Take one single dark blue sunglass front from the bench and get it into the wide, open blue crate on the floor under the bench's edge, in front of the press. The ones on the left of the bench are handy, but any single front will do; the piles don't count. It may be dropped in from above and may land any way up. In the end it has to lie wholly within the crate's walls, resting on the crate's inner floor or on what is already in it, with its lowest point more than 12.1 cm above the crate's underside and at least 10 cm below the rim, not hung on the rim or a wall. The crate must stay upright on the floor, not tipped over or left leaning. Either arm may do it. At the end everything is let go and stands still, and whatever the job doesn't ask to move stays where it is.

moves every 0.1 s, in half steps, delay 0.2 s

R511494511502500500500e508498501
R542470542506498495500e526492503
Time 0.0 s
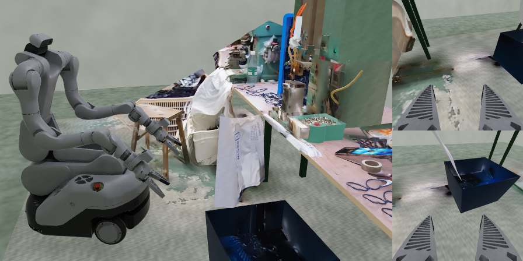C520 R461714632574566488487496401119e320651663 L476713755575566494491502400119e331651779 E500530

R581436588511494491500e553484507
R613400625515490486500e577474510
R632364653516486484500e598460514
R636332673516484484500e612444515
R626308686513480485500e618430516
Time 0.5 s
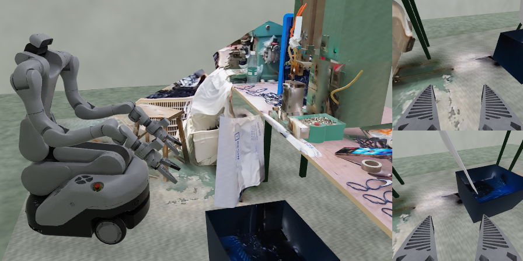C520 R479700653578562498493506400119e331647665 L476713755575566494491502400119e331651779 E500530

R608292688507478485500e616416518
R583288681503478488500e610404519
R559292665497480488500e600398518
R537304645491480489500e588394515
R518324617487484491500e572396515
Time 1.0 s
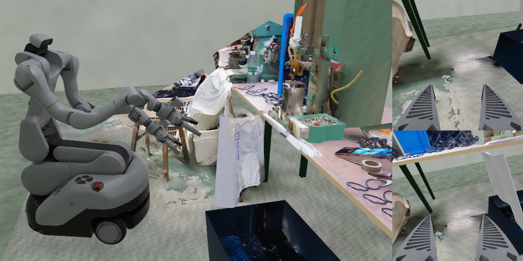C520 R503654702583553518512514402119e357629669 L476713755575566494491502400119e331651779 E500530

R505350588485488491500e558404514
R499378566487490493500e541420512
R497412545489494495500e529438509
R498446522492496497500e517462506
R499476508e506484501
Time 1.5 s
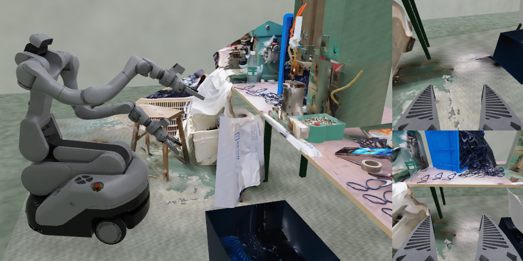C520 R505618728583550523525503403119e372608673 L476713755575566494491502400119e331651779 E500530

R498496502
hold
hold
hold
B505502503
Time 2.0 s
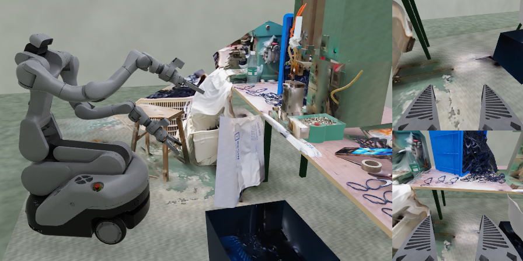C520 R505613730584550523526500404119e374603673 L476713755575566494491502400119e332651779 E500530

B509504506
B514506507
B518507509
B520508509
B520509509
B521509509
B521509509
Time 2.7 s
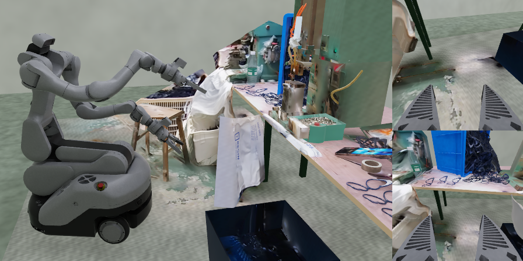C520 R508613734583550524528500404119e378603675 L478713758575566495492502400119e334651780 E500530

B521509509
B521509509
B521509509
B521510509
B521510509
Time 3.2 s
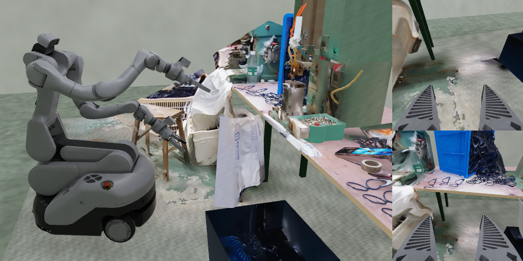C520 R513613739582550526530500405119e385603677 L483713763575566497495502400119e338651781 E500530

B521510509
B521509509
B521509509
B521509509
B521509510
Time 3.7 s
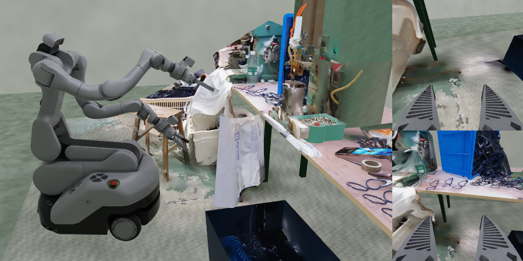C520 R519613745582550528532500405119e391603680 L488713768575566499497502400119e342651783 E500530

B521509509
B521509509
B521509509
B521509509
B521509509
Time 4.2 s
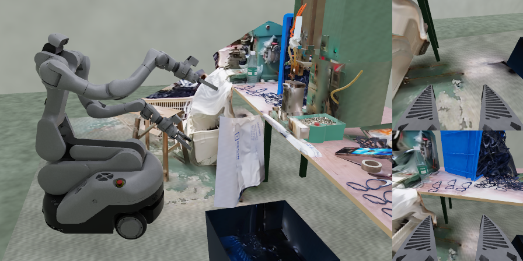C520 R524613751581550530535500406119e398603683 L492713773575566501499502400119e346651784 E500530

B521509509
B521509509
B521509509
B521509509
B521510510
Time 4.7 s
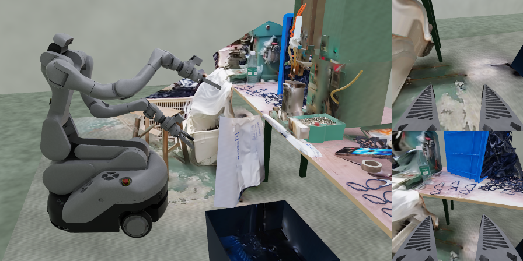C520 R529613756580550532537500407119e404603686 L497713778575566502502502400119e351651786 E500530

B521510509
B521509509
B521509509
B521509509
B521509509
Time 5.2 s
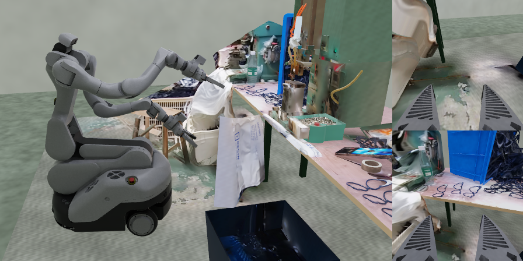C520 R533613763580550534539500408119e411603689 L501713784575566504504502400119e355651788 E500530

B521509509
B521509509
B521509509
B521509509
B521509509
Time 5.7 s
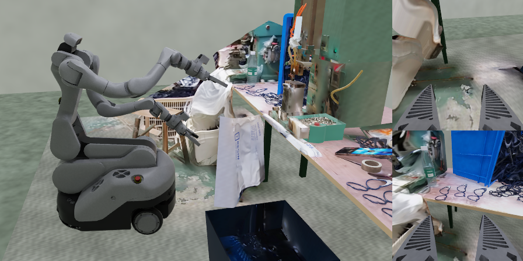C520 R538613769579550536541500409119e417603692 L505713789575566506506502400119e359651790 E500530

B521509509
B521509509
B521509509
B521509509
B521509509
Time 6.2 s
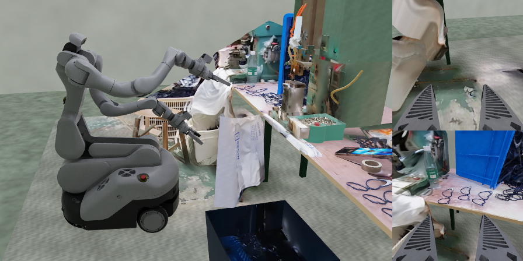C520 R542613775578550537543500410119e424603696 L509713794575566508509502400119e363651792 E500530

B521509509
B521509509
B521509509
B521509509
B521509509
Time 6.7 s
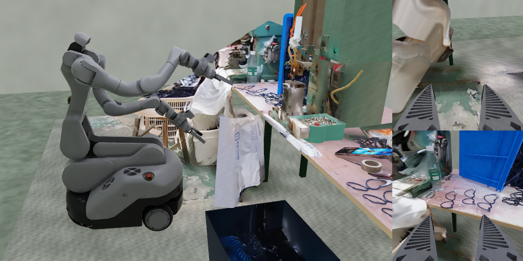C520 R547613781577550539545500411119e430603699 L513713800575566509511502401119e367651794 E500530

B521509509
B521509509
B521509509
B521509510
B521509510
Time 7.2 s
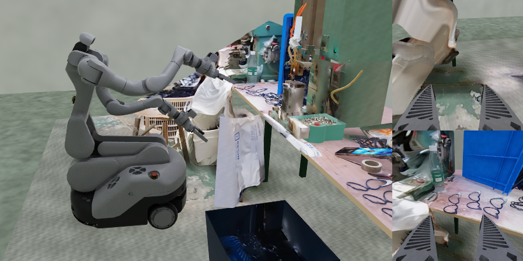C520 R551613788576550541547500412119e436603703 L517713806575566511513502401119e371651797 E500530

B521509509
B521509509
B521508509
B522508509
B522508509
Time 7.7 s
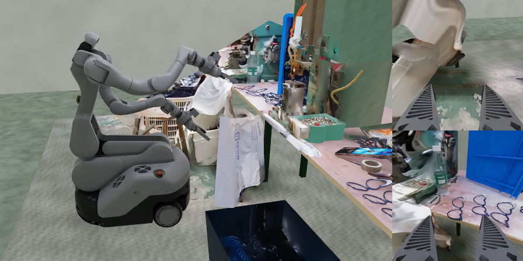C520 R555613795575550543549500413119e442603707 L520713812574566513516502401119e374651799 E500530

B517507506
B512505504
B508504502
B505502501
hold
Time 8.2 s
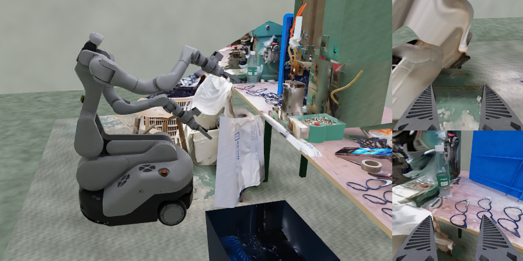C520 R558613800574550544551500414119e447603710 L523713816574566514517502402119e378651801 E500530

hold
hold
R515514507500500500462
R530526513500498500462
R535530510502500498483
R528526505
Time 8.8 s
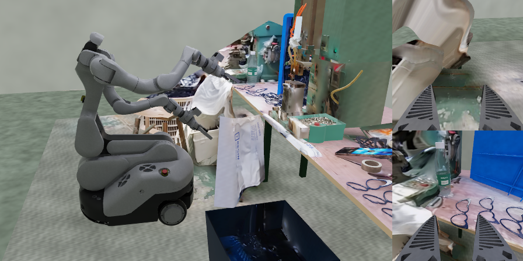C520 R560616801574551545552500414088e447603711 L524713816574566514517502402119e378651801 E500530

R519524505
R516522503
R513516504
R512510504500498498500
R510504504e507496493
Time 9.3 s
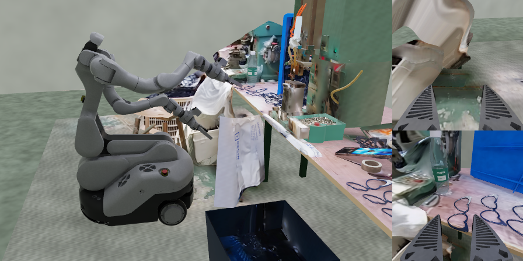C520 R565623803574550545552500414080e448603710 L524713816574566514517502402119e378651801 E500530

R508504499
R506504499
R504506503
R502510502
R502512502
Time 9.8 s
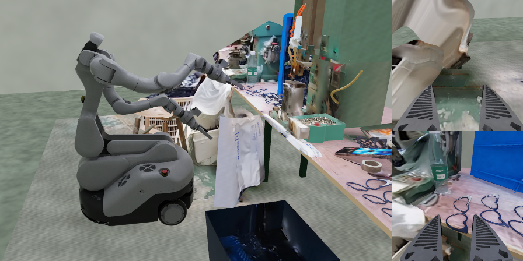C520 R566625803574550545552499415080e448603709 L524713816574566514517502402119e378651801 E500530

R502510502
R502504500
hold
hold
hold
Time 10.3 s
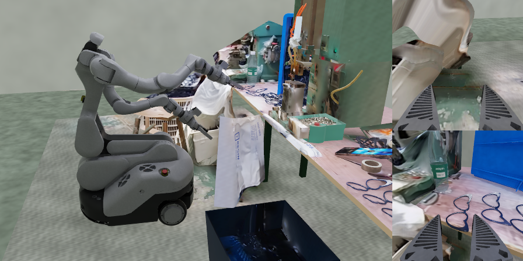C520 R566626803574550545552500415080e448603709 L524713816574566514517502402119e378651801 E500530

R502502502500500500495
R502500502500500500495
R500500502500500500492
R499498504500500500492
R500498502500500500492
R500498500500500500492
R500500500500500500492
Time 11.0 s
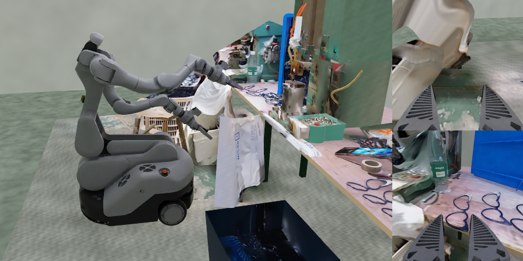C520 R567627803574550545552500415067e448603709 L524713816574566514517502402119e378651801 E500530

R500500500500500500492
R500500500500500500492
R500500500500500500495
R500500500500500500495
R500486500500500500506
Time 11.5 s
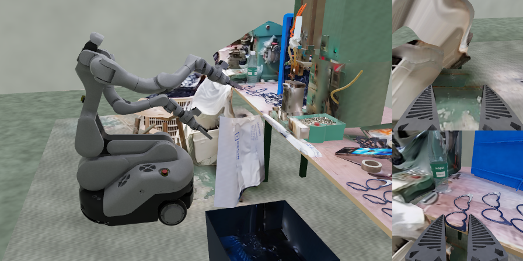C520 R567627803574550545552500415058e448603710 L524713816574566514517502402119e378651801 E500530

R500472500
R490446496
R481426491
R485452495
R492486501
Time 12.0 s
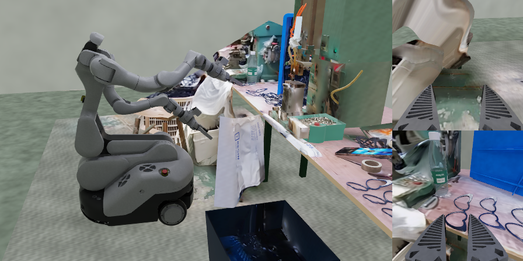C520 R566618802574550545552500414058e449600710 L524713816574566514517502402119e378651801 E500530

R496502501
R498504502
R498504502
R498504502
R498504502
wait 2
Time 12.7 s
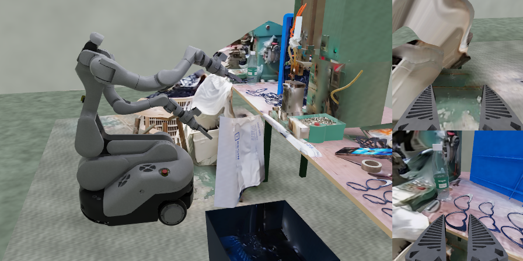C520 R565614802574549545552500415058e450599709 L524713816574566514517502402119e378651801 E500530

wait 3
R497498481
R496496465
R493496436500498500500
R490496417
R490496393498496500500
R486496380e517532399
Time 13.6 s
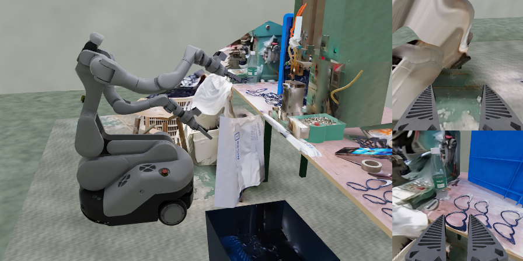C520 R563611794573549547553501415058e451602703 L524713816574566514517502402119e378651801 E500530

R485494370e516526391
R493490363496500499500
R490492366
R485496370
R485500372498502500500e489508387
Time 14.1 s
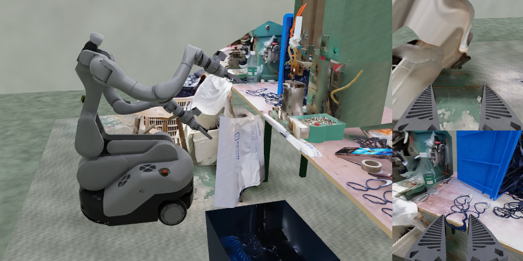C520 R558607765572549549556501417058e454608681 L524713816574566514517502402119e378651801 E500530

R487500372e485498376
R495492361498508498500
R492494365498508500500
R485506372498508502500e460488390
R485506374498508502500e451482382
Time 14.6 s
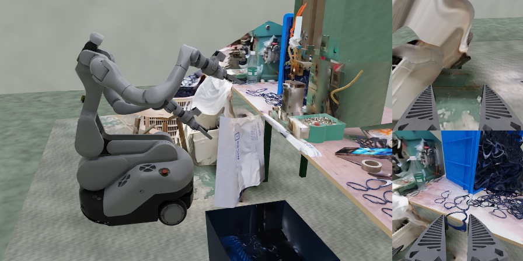C520 R555603733573549548554501416058e450609655 L524713816574566514517502402119e378651801 E500530

R492502365498512500500
R490504366498512500500
R487516374498512502500e427478406
R489520374498514502500e417470405
R490516366498518500500
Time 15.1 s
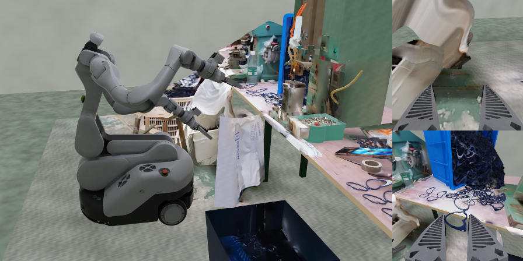C520 R551602701576549542548501412058e439606632 L524713816574566514517502402119e378651801 E500530

R487528372498518502500
R486546380497516506500
R490554379497518506500
R490560379497518508500
R487570384498518512500
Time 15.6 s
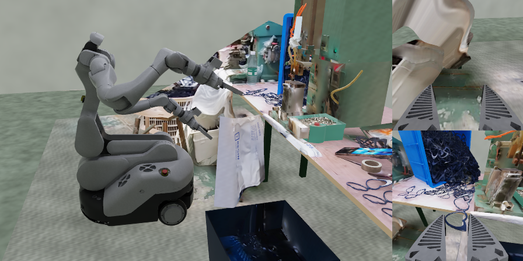C520 R549602668583547530534500406058e421603616 L524713816574566514517502402119e378651801 E500530

R491570387498520510500
R492570389498520510500
R492576393498518510500e463512490
R494576393498520510500e462508487
R497586398498520510500
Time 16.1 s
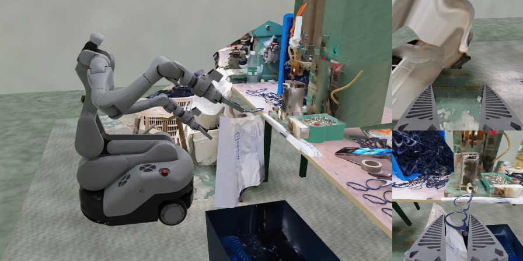C520 R547614638584552514517500401058e413608615 L524713816574566514517502402119e378651801 E500530

R501584399499520508500
R501590411501518506500
R502594415501518506500
R503604423501518508500
R506604428501518506500
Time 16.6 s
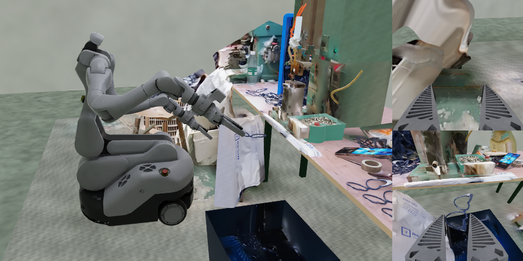C520 R547635612581558499499500400058e406613614 L524713816574566514517502402119e378651801 E500530

R507604432501518504500
R508606439501518504500
R511606445501516504500
R513604447499516504500
R516604454501516504500
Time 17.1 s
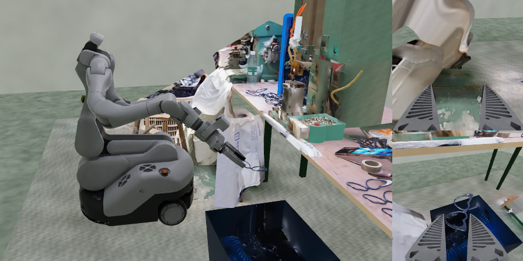C520 R548663595576564487484500401058e405620618 L524713816574566514517502402119e378651801 E500530

R517604458501516504500
R520602465502516502500
R521604471504516503500
R520594479504512501500
R521580483502510500500
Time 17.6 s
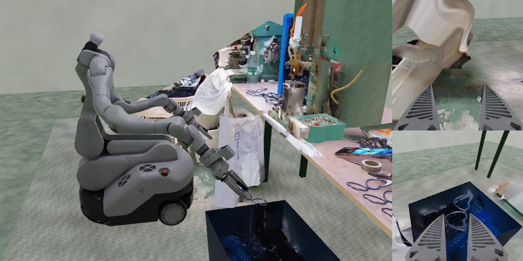C520 R549694584569569477470499405058e412627626 L524713816574566514517502402119e378651801 E500530

R518566489502510500500
R519550495502508500500
R514530498
R512514498
R509504497
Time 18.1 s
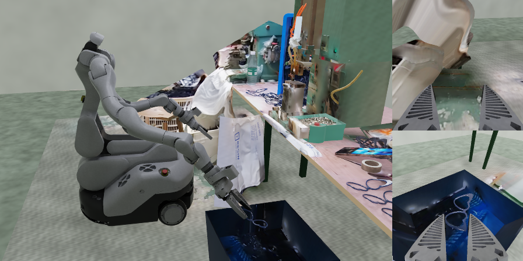C520 R552714580565571473461500408058e423630637 L524713816574566514517502402119e378651801 E500530

R506498501
R506498501
R504498501
R504498501
R504496501
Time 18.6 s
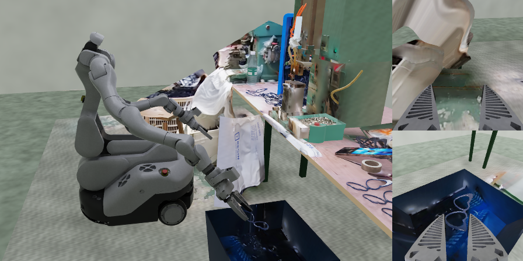C520 R552715580565571473461500408058e425629639 L524713816574566514517502402119e378651801 E500530

hold
hold
hold
hold
R498500500500502500529
R498498500500502500529
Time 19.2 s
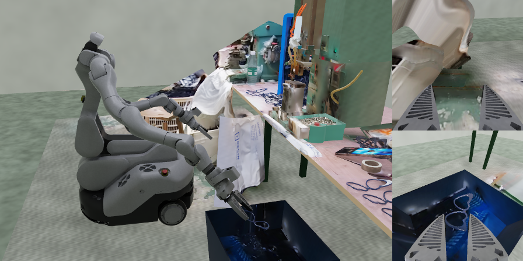C520 R553715580566570473461500408058e425629639 L524713816574566514517502402119e378651801 E500530

R494490501502500500516
R491482505
R479460503
R472446507
R466444508
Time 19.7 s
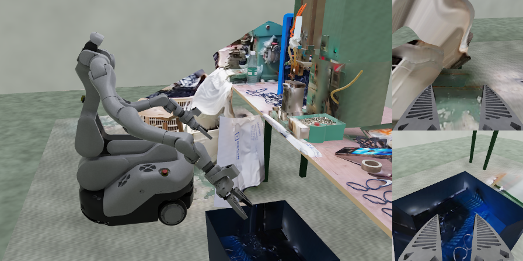C520 R553710581566570473461501408086e422629636 L524713816574566514517502402119e378651801 E500530

R464446510
R472460507
R479476507
R488488502
R492498501
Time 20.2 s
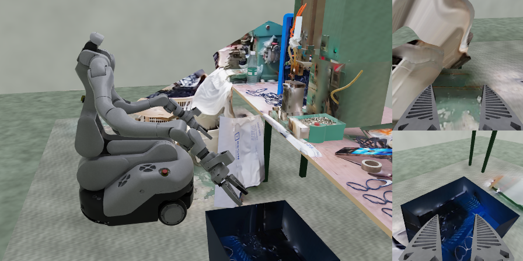C520 R547697583566570473461501408086e413629629 L524713816574566514517502402119e378651801 E500530

R496500499
hold
hold
hold
hold
hold
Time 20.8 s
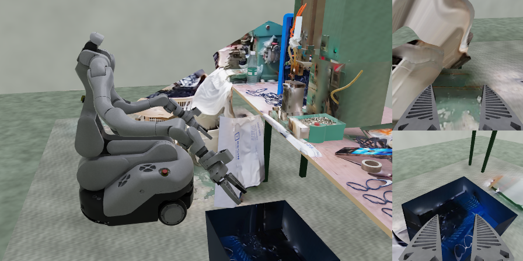C520 R546696583566570473461500408086e412629628 L524713816574566514517502402119e378651801 E500530

hold
hold
hold
hold
hold
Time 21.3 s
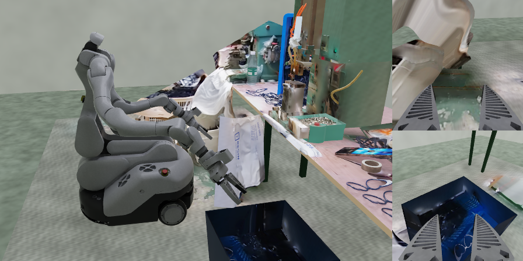C520 R546696583565571473461500408086e412629628 L524713816574566514517502402119e378651801 E500530

hold
hold
hold
hold
hold
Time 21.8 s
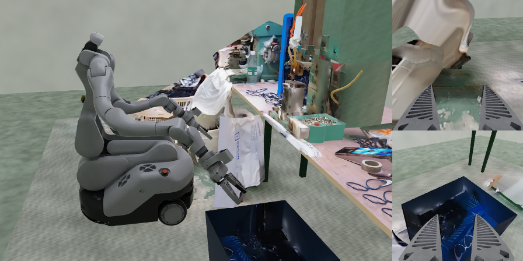C520 R546696583565571473461500408086e412629628 L524713816574566514517502402119e378651801 E500530

hold
hold
hold
hold
hold
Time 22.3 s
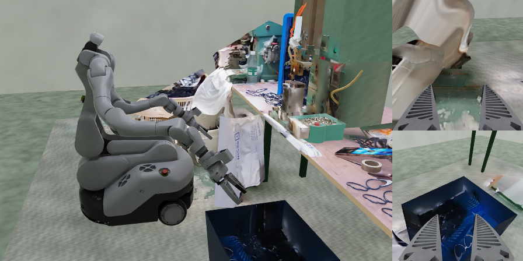C520 R546696583565571473461500408086e412629628 L524713816574566514517502402119e378651801 E500530

done
